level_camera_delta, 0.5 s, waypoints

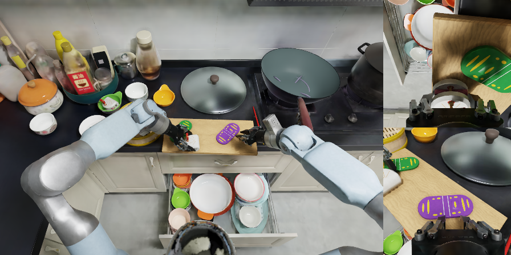R 208 831 552, -43 72 55, 76 -5 65, 29. L 11 862 522, 64 77 3, -4 -1 100, 66. Camera 891, 0 82 58, 100 0 0

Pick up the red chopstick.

R554507505504534504499 L501459499499500500459
